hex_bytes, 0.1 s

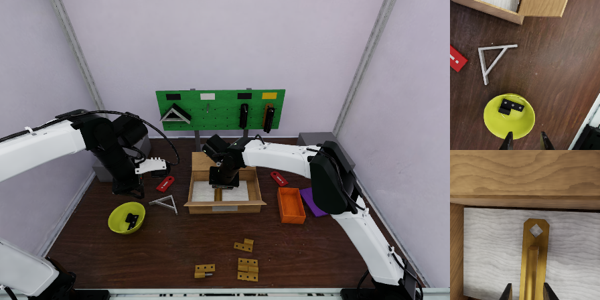R -22 599 519, -24 93 29, 97 23 8, 27. L -243 475 390, 17 98 8, 33 2 -94, 24. Camera 664, 0 63 77, 100 0 0

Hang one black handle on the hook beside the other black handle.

86A7FF7297F686F7F2B49800800800800800800BE9
